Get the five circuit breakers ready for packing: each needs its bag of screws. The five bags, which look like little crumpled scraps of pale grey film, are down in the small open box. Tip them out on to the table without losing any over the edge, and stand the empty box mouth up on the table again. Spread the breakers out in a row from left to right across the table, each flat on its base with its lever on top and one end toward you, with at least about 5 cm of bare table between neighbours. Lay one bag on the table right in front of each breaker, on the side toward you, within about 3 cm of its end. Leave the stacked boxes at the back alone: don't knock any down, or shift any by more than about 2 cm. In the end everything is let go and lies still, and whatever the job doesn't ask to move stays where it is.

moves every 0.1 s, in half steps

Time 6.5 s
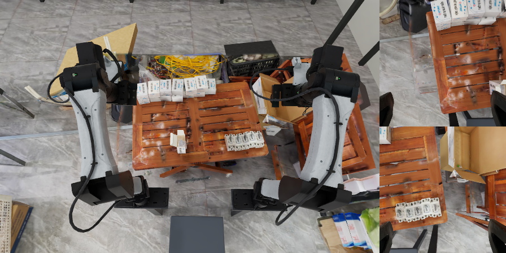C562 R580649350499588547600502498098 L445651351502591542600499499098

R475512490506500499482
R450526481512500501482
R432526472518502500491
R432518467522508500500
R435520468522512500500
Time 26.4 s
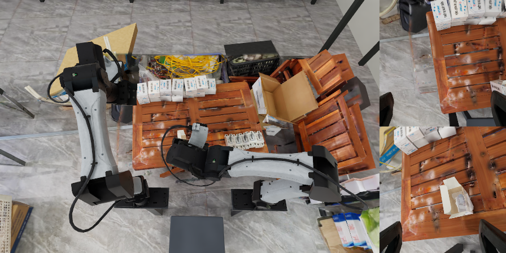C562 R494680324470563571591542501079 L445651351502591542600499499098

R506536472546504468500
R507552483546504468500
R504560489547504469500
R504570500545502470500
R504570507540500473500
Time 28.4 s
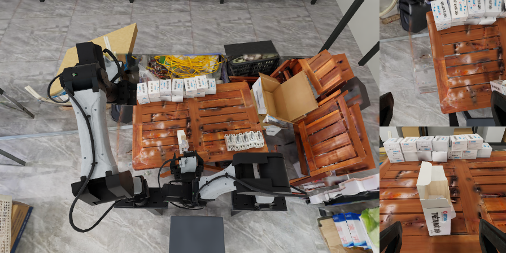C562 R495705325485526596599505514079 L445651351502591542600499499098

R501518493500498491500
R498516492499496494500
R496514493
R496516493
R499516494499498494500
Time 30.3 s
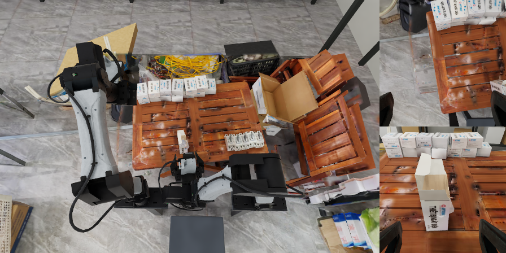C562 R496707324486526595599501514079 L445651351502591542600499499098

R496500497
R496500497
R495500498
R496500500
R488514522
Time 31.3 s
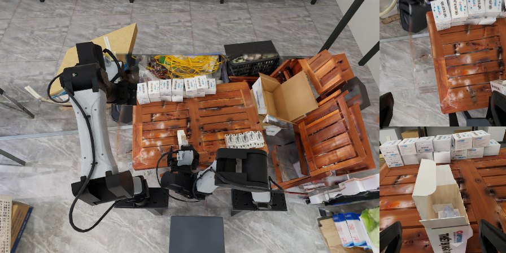C562 R491710335486523596599510512079 L445651351502591542600499499098

R501530533495492478495
R505524518495492480495
R501516506494492488494
R503512505495494491494
R503512505495496494494
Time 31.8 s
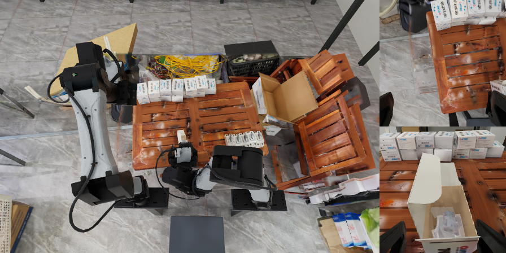C562 R491712337485524596599503514070 L445651351502591542600499499098

R505512506496496496494
R505510506496498496494
R505510506496498496494
R504508507496498497494
R503508505496498497494
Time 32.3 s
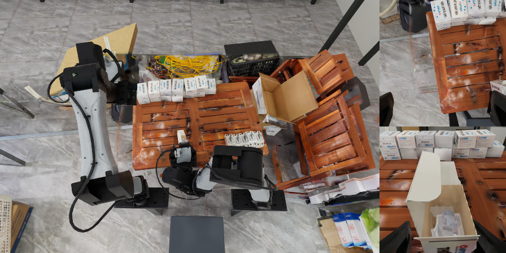C562 R491712337485525596599502515060 L445651351502591542600499499098

R503508505496498497494
R503508505496498497494
R504508507496498497494
R504508507496498497494
R503508505496498497494
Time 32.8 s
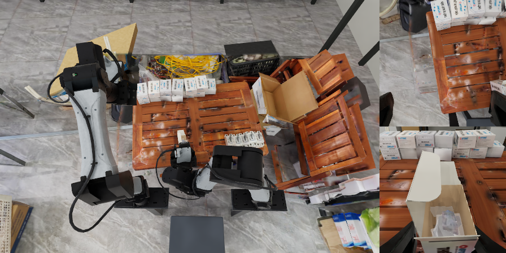C562 R491712337485525596599502515049 L445651351502591542600499499098

R504508507496498497494
R504508507496498497494
R504508507496498497494
R503508505496498497494
R503508505496498497494
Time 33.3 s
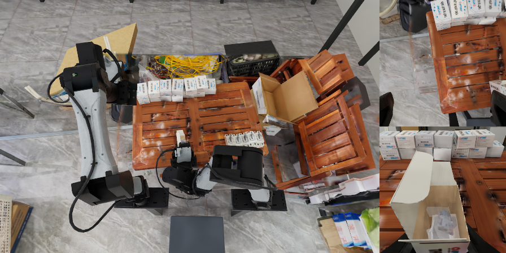C562 R491712337486525596599502514039 L445651351502591542600499499098

R502508504496496497494
R502508504496496497494
R502508504496496497494
R502508504496498497495
R502508504496498497507
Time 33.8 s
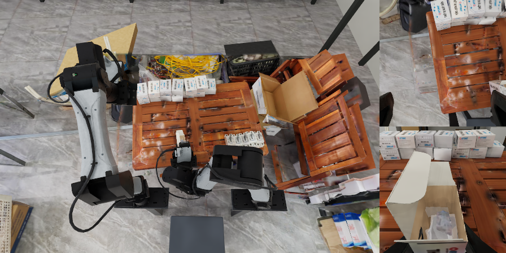C562 R491712337485525596599502515037 L445651351502591542600499499098

R502462504487498505500
R504416503479500511500
R493392508472502528500
R466378517471506553500
R453414526467508559500
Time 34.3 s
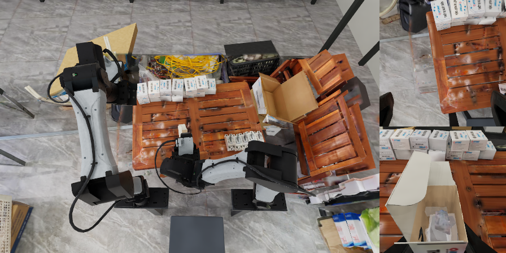C562 R494700338488539591599503512037 L445651351502591542600499499098

R453450531462508557500
R452480533457506553500
R450488534456506551500
R446490534456506551500
R444494535457504549500
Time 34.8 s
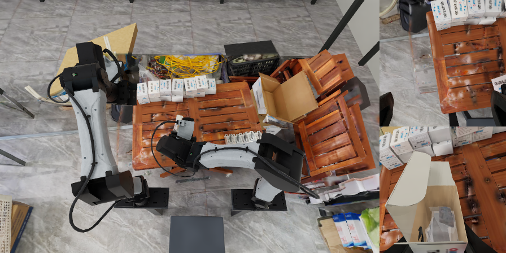C562 R488697345482557580595530500037 L445651351502591542600499499098

R445504532455504545500
R446506532455502543500
R445504532453502544500
R445500532455504543500
R444498531455504543500
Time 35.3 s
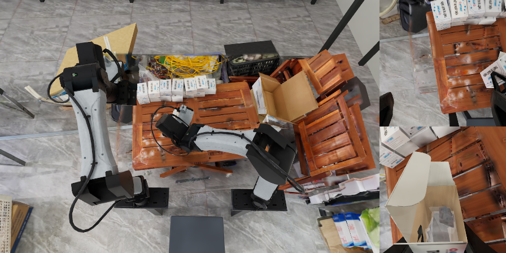C562 R481700353472572564586548483037 L445651351502591542600499499098

R443498529455502543500
R446496530455502545500
R446496530455502545500
R446494530455502543500
R445494528453502544500
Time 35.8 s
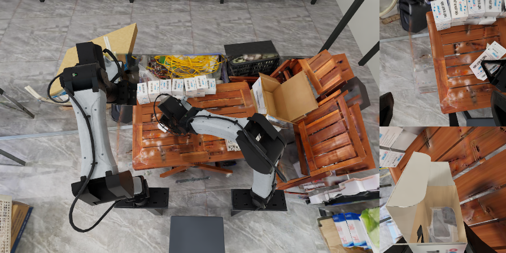C562 R474702360459579545573559464037 L445651351502591542600499499098

R445492528453502544500
R445490528455502543500
R446488527455502543500
R447486529455502543500
R454482523455502543500
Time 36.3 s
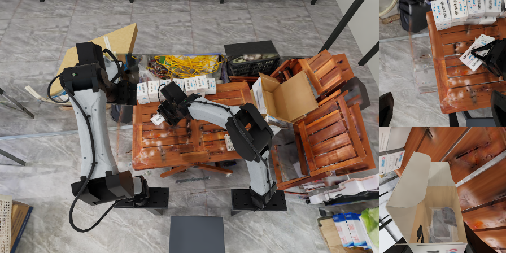C562 R468704368444578527557560444037 L445651351502591542600499499098

R461480520455500545500
R471474510456498547500
R477468507457498549500
R487460505458496550500
R497458499458494550500
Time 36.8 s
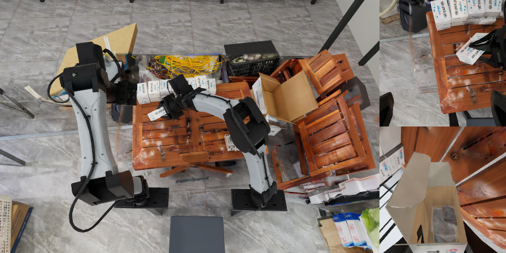C562 R466702372426567511539556427037 L445651351502591542600499499098

R518462495459494548500
R535472489457492544500
R557478485457492540500
R568468488463490541500
R546466485473490531500
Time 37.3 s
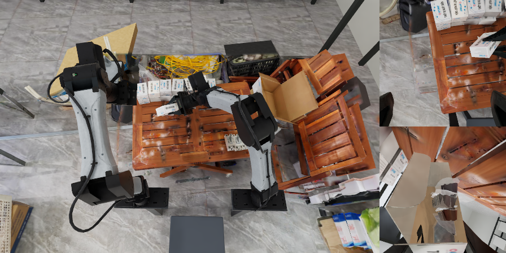C562 R477701375414551500526544414037 L445651351502591542600499499098

R549456486479490533500
R557450489480490535500
R549452486482490531500
R558446495483492533500
R557446489483490533500
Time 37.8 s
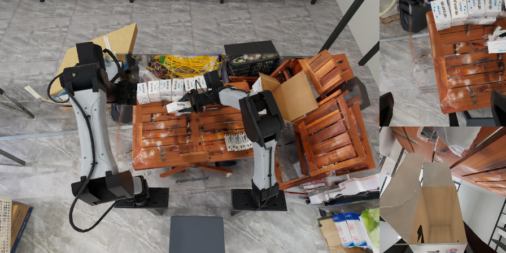C562 R488699376408538494520535409037 L445651351502591542600499499098

R554450486484490530500
R548442489490490530500
R541436488492490529500
R527420491499490525500
R514406497506492521500
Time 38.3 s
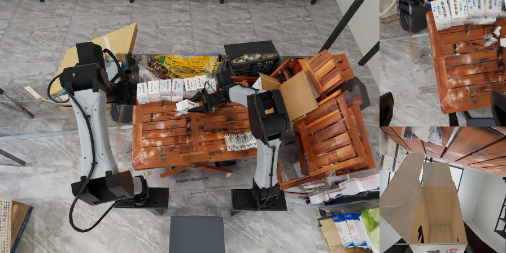C562 R497696375405529489518522404037 L445651351502591542600499499098

R502408504514492520500
R498416505518494518500
R500430504517494516500
R502438504514496515500
R502440504514496515500
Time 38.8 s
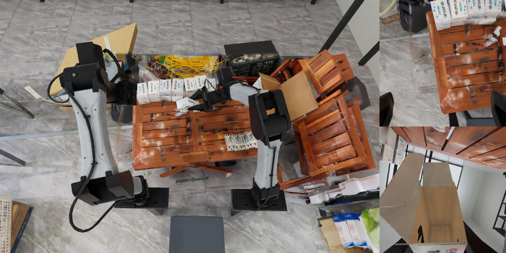C562 R497692375405528489518523404037 L445651351502591542600499499098

R502440504514496515500
R501440502512496514500
R501442502512496514500
R502442504512496514500
R502442504512496514500
R502442504513496513500
R501442502513496513500
R502442504512496514500
R502442504512496514500
R502442504512496514500
R502442504512496514500
R502442504512496514500
R502448504513496512500
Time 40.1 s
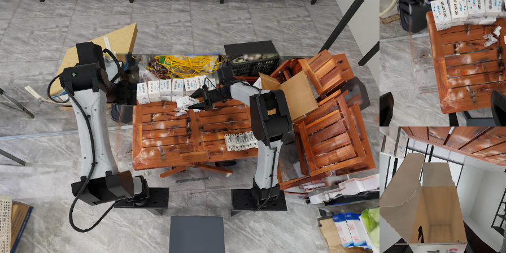C562 R497688375404525489518526405037 L445651351502591542600499499098

R501462502509496509500
R500482500504498504500
hold
hold
hold
R495500498516498496500
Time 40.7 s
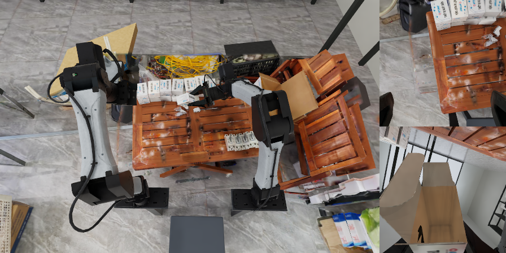C562 R497685376403522488518530406037 L445651351502591542600499499098

R490502498532494493500
R487502500547492487500
R485504501554492484500
R481506503560492481500
R477506498559492479500
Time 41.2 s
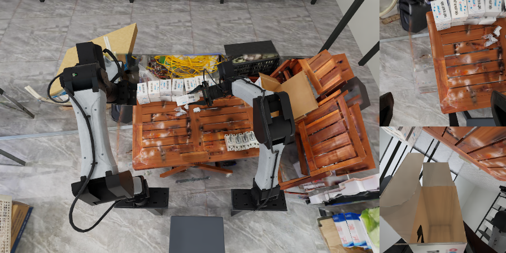C562 R497684376405530492524552418037 L445651351502591542600499499098

R475510499558492477500
R478512500558492477500
R479516502558492477500
R480520501558492477500
R479524497555492476500
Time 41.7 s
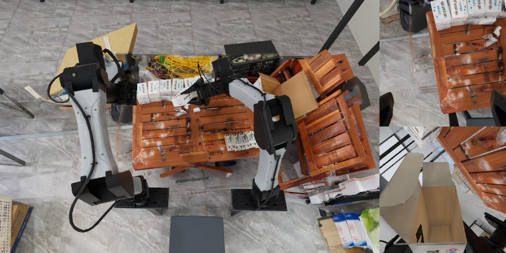C562 R492681376409541500533575443037 L445651351502591542600499499098

R477530494553494476500
R471536492552494474500
R467538492551494472500
R463540494551496472500
R462538495552496474500
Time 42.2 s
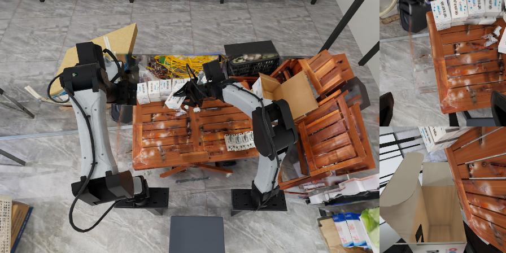C562 R485682375413548511544586475037 L445651351502591542600499499098

R460540496550498475500
R461540498549498473500
R462540497551498472500
R463538498551498472500
R463538498554498473500
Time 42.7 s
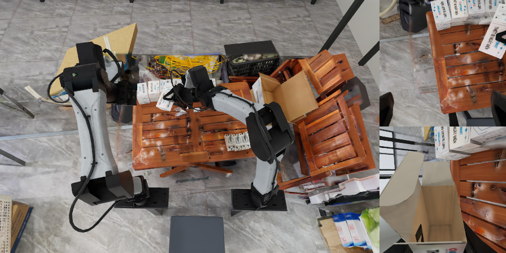C562 R475684375416550523552585507037 L445651351502591542600499499098

R463538498554500473500
R463542498551500472500
R466544499550500470500
R465546502551502472500
R465556502550502470500
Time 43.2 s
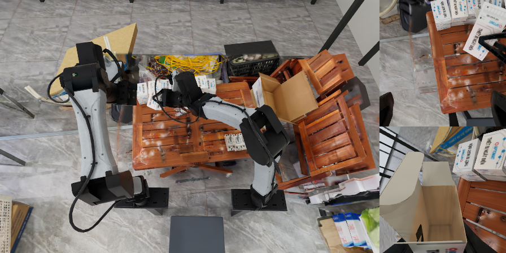C562 R465681374418544537557572539037 L445651351502591542600499499098

R467568501548502467500
R465578502547502465500
R466584504547502465500
R467584501545502466500
R469588500545504466500
